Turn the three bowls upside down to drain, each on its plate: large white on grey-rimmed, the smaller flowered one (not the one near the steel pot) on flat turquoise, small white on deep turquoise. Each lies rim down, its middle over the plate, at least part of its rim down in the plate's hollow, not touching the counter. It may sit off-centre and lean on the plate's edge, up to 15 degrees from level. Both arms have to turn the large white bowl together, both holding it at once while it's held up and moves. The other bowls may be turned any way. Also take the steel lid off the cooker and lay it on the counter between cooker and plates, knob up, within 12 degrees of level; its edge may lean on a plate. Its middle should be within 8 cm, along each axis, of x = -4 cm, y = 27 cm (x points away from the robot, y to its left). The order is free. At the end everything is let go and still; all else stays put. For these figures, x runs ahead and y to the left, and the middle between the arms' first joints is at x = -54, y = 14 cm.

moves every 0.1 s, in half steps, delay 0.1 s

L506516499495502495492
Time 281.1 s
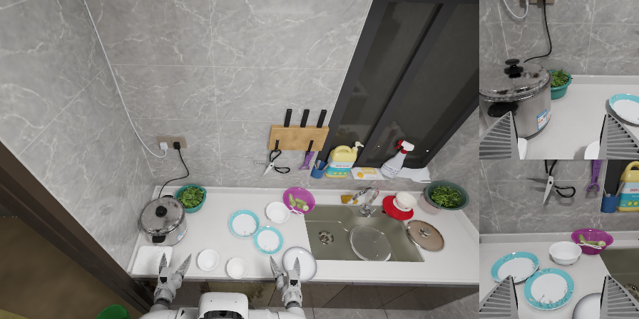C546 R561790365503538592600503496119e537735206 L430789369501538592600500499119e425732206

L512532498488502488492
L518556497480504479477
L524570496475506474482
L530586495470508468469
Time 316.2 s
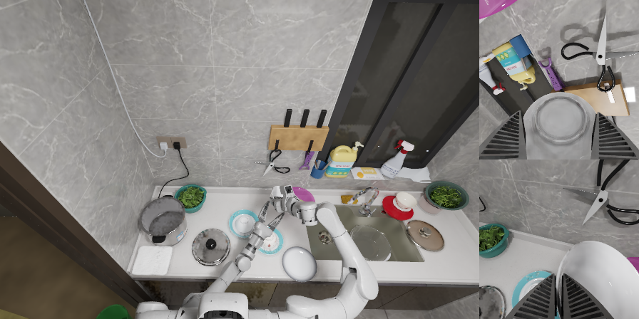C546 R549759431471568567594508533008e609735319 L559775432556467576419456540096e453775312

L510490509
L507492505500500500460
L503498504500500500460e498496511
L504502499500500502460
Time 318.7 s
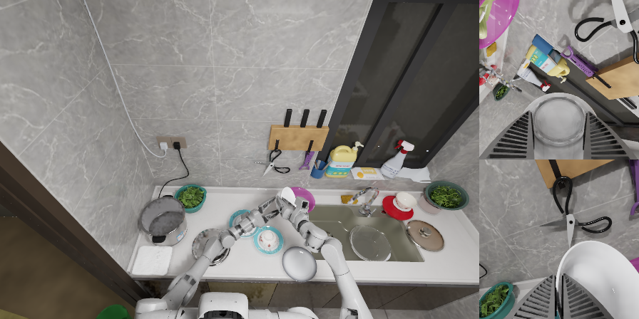C546 R558756431472537589590543510007e603760287 L562774435585484550459420544072e436767330

R532506483521520539493 L522496496527522538490
R533504480525518540493 L524494496527520538490
R535508478525518540493 L525494494529520538490
R536506476527516538493 L527492491529520538490
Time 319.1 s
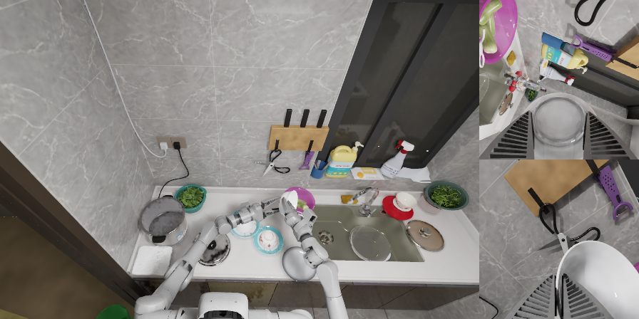C546 R566756429478515596577564508007e587773270 L566773435593500536487406533072e433757341

R536508474527514538493 L529492489531518537490
R536510472527514538493 L530492487531518537490
R537512469529514538493 L532492485531516537490
R537512469529512538493 L534492482531514537490
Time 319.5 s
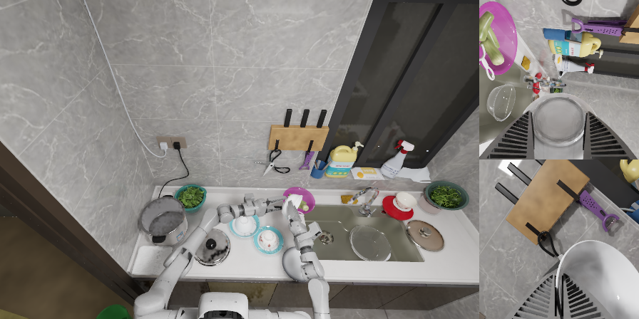C546 R574756424488491599560579514007e569778258 L571772434595517527514402513072e433746349

R539514467528510536493 L535494480531514537490
R539514467528510536493 L537492478530512536490
R539516467531510537493 L539494477531512537490e529468515
R537518469531508537493 L539494477531510537490
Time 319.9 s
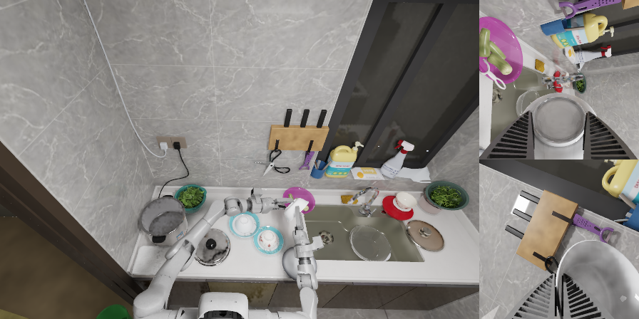C546 R583759418501470595540588527007e555780256 L577771431590536525539408491072e436738354

R537516469531508537493 L540492475529510538490
R538516471528508536493 L540492475528508536490
R538516471528506536493 L542492473528508536490
R538518471529504538493 L544494472529506538490
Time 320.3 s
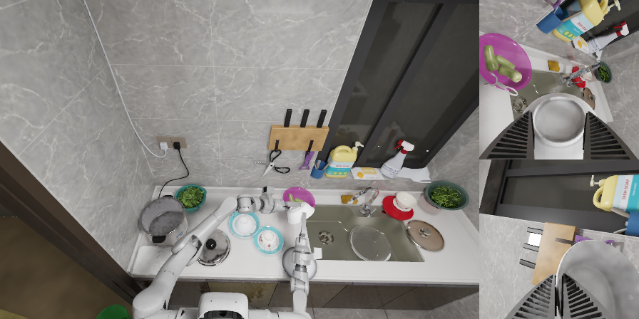C546 R591763411516454587518588543007e545781261 L584770427579553529560426471071e444731357

R534518474529504538493 L542496473529506538490
R532518474526504534493 L540496473526506536490
R523514482521502527493 L533498478519504527490
R516510487517502519493 L527498481515504520490
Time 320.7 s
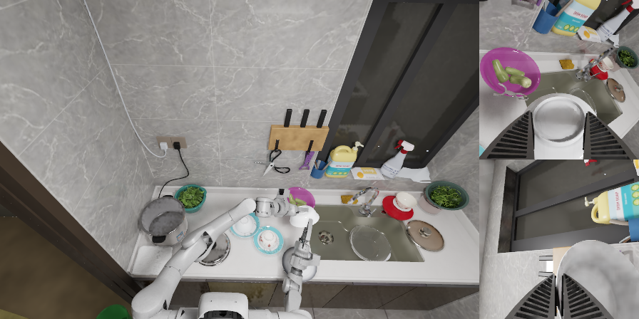C546 R599768405532445577498581558007e540782267 L591770422565566538575449457071e456721358

R505502495510500509493 L514500488508502511490
L507500493e506482501
R496496501 L503502495e498488502
R494496501 L504502497
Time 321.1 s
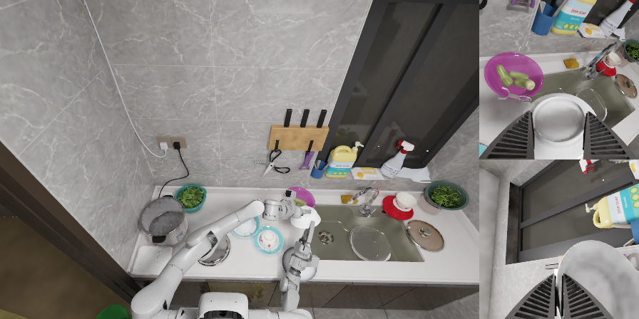C546 R601769404537443574494578563007e539782270 L593770421561568541578458454071e461716357

R494496501 L503502495
R494496501 L503502495
R494496501 L503502495
R494496501 L503502495
R494496501502498500536 L503502495
R496496501502498500536 L503502495
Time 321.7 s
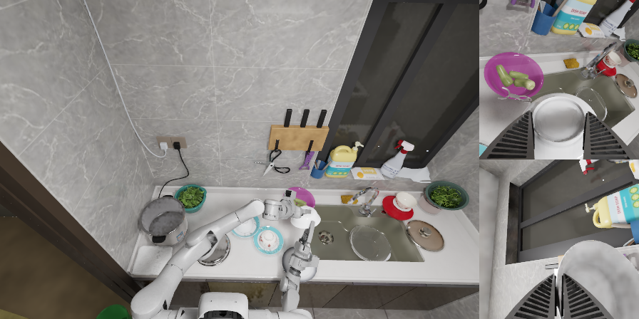C546 R601769404537443574494577563011e539782270 L593770421561568541578457454071e461716357

R498500502500500500528 L502502498
R500504502498502500506
R502506502
hold
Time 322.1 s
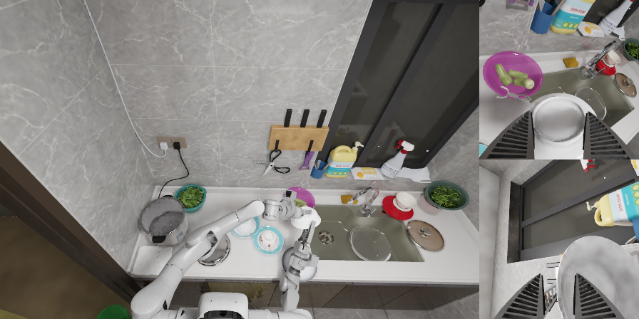C546 R600768404536442573494577564042e539782271 L593770420561568540578457454071e461716357

hold
R512518478
R521536458
R537562429
R546578411
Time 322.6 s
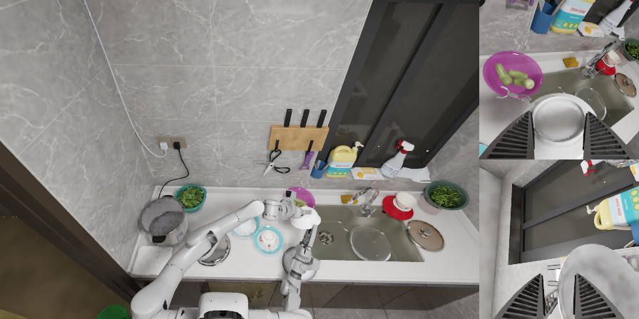C546 R603772398537442573494577564042e540782268 L593770420561568540578457454071e461716357

R544562424483500485500 L500520500507506503490e491490506
R539538445469504471500 L500542500513512504490e489496506
R532512462461506462500 L497562507525516506490
R528502471459508460500 L496582503532520509490
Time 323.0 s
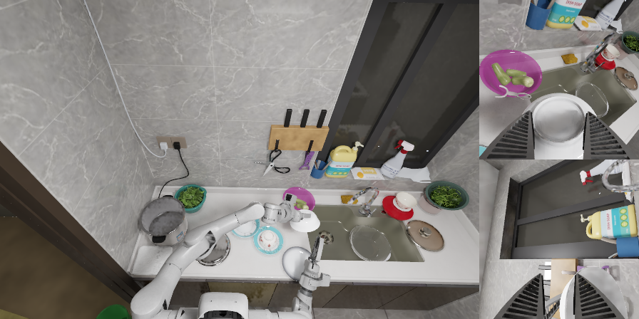C546 R611782386531448580506585553042e547780258 L593777420562567541576463446071e460716357

R526494475461508458500 L500598464530524511490
R528494475461508458500 L500594439530524511490
R529494477459506458500 L503580410528522508490
R526494475459506458500e517462432 L503566398523518504490
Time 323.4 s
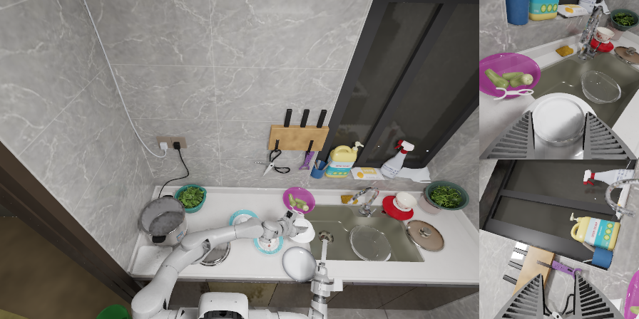C546 R616782383523465591534591526042e551775243 L593796411564563545567483428071e456725356

R524492476461506458500e516462437 L503560394521516505490e482574475
R523494478461508460500 L503562396519514505490e489572469
R523492480461508458500 L500588405513512506490
R523492478461506458500 L501600423509508503490
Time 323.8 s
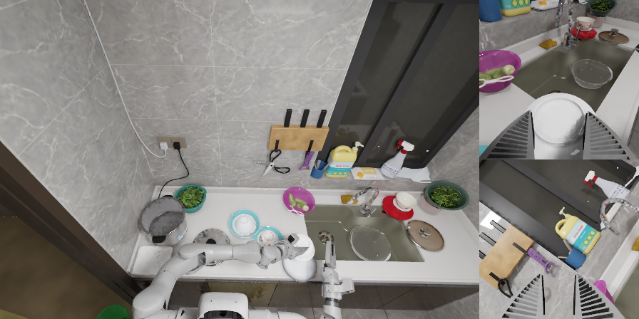C546 R622782379521487597560580498042e556767231 L594810391566559546559497419071e453738352

R523492478459506460500 L503590455
R521492480459506460500 L502586473
R515496481459504460500 L504558489e509540470
R517498481459504458500 L503538493e506530475
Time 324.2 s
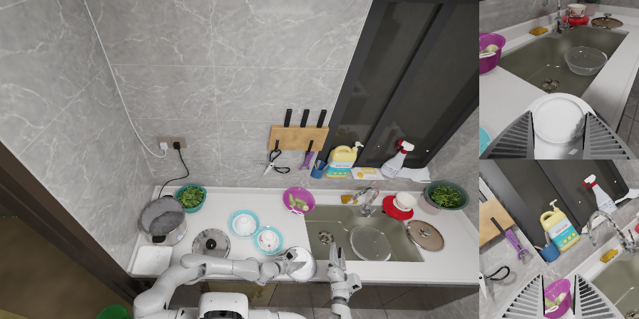C546 R628780375526508596579555474042e563758221 L593829382567558546556500417071e455747346

R517498483459504458500 L503528495
R515496483459504460500 L502524498
R510498486462502466500 L505514503
R506500489466502469500 L504512501
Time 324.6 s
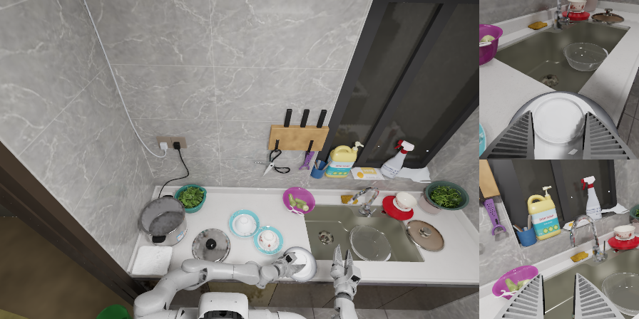C546 R634779372535525590589522459042e571749216 L594835381567559546557500418071e456751343

R505502491476502478500 L500508502
R501502494484500487500 L498506500
R499502496491500493500 L496506501
R496502499 L496506501
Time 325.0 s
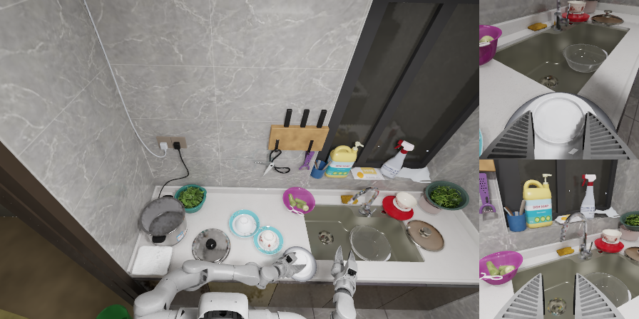C546 R636779370541533585590503456042e577745216 L594835381567558546557499418071e457752342

R496502499 L496506501
R498504498 L496506503
R498504498 L496506503
L496504501
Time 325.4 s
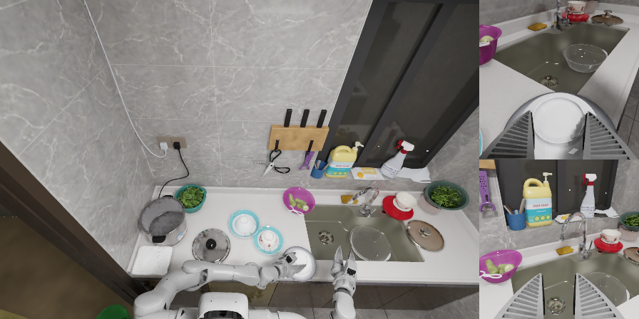C546 R636779370541534585590502456042e578744216 L594835381568558546557499418071e457752342

L496504501
L496504501
L496504501
L496504501500500502528
L496504501500500502528
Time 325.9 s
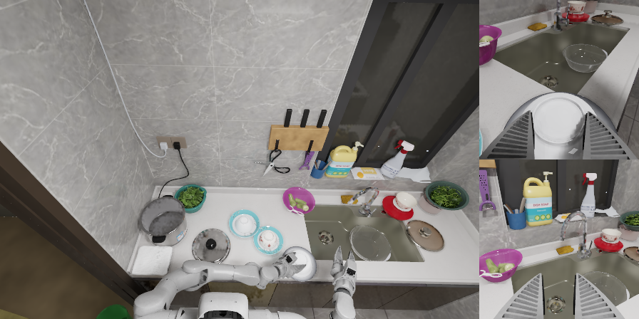C546 R635779370541534585590502456042e578744216 L594835381568558546557499418072e457752342

L496504501500500502526
L498502502500500500505
hold
hold
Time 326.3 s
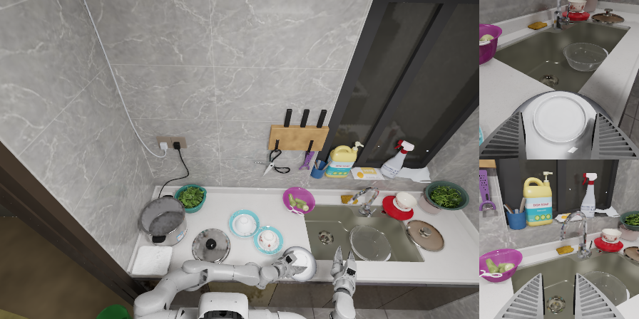C546 R635779370541534585590502456042e578744216 L594836381567558546557500418097e456752342

hold
L493474495
L486448490
L466418481
L450404470
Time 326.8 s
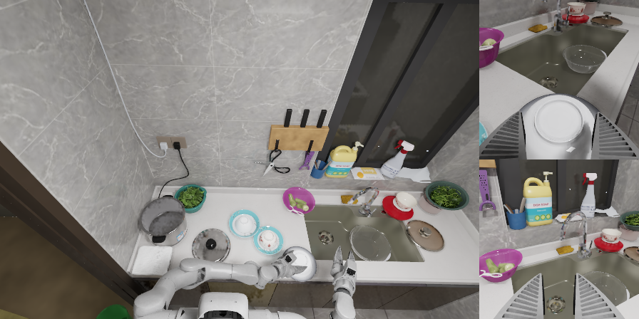C546 R635779370541534585590502456042e578744216 L592829379567558546557499418097e452751344

L439408464e424506509
L435418460e427514498
L445450463
L463466474
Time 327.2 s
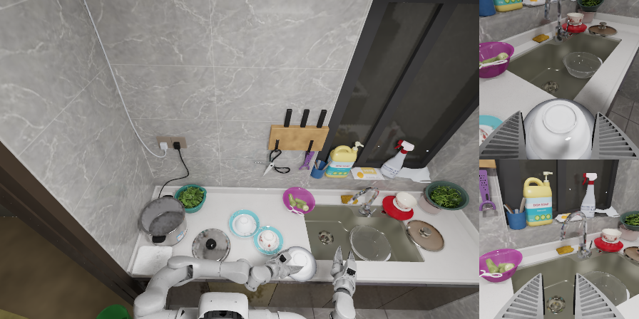C546 R635779370541534585590502456042e578744216 L581812372567558546557500418097e439751346

L482482489
L493494497e495510493
Le501510492
L499502496
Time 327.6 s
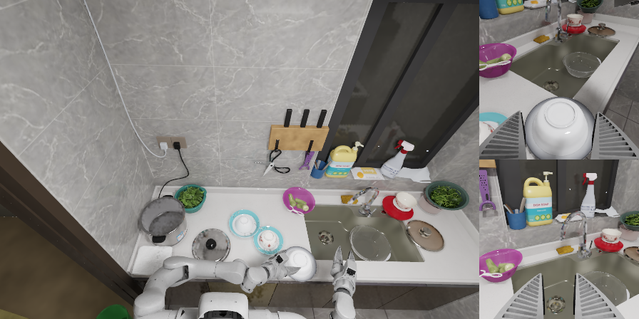C546 R635779370541534585590502456042e578744216 L577809370567558546557500418097e436751346

hold
hold
hold
hold
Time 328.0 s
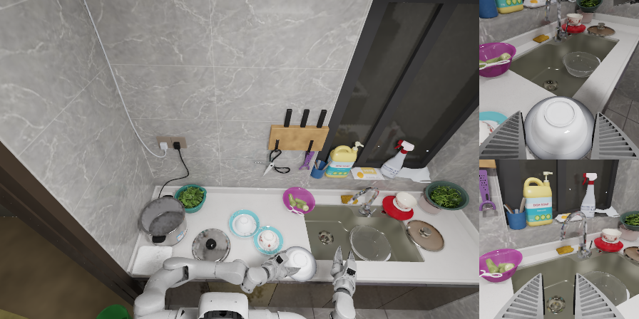C546 R635779370541534585590502456042e578744216 L577809370567558546557500418097e435752345

hold
hold
hold
hold
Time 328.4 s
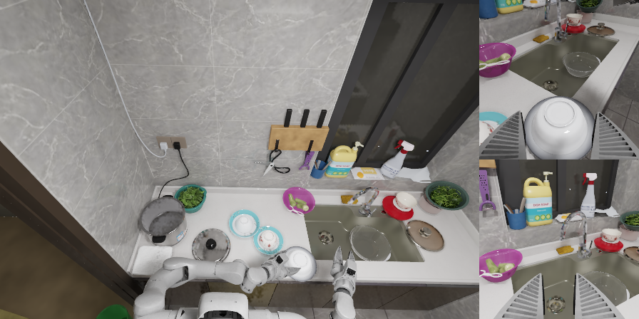C546 R635779370541534585590502456042e578744216 L577809370567558546557500418097e435752345

hold
hold
hold
hold
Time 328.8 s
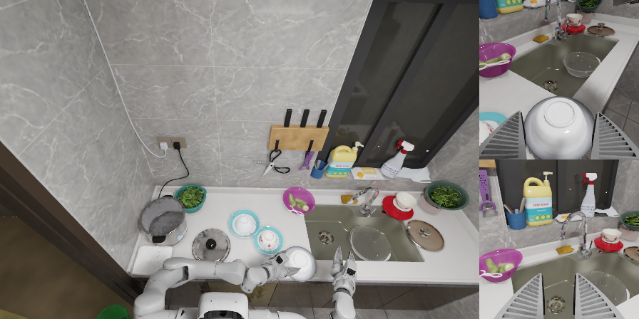C546 R635779370541534585590502456042e578744216 L577809370567558546557500418097e435752345

hold
hold
hold
hold
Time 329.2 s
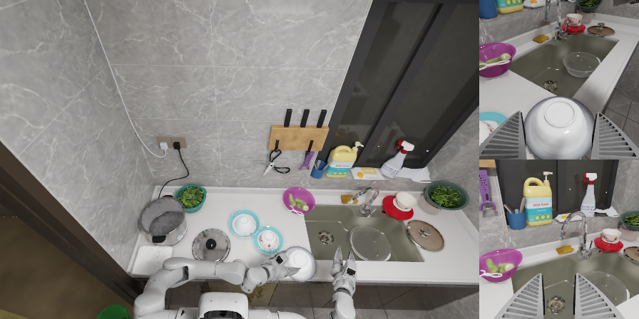C546 R635779370541534585590502456042e578744216 L577809370567558546557500418097e435752345

done
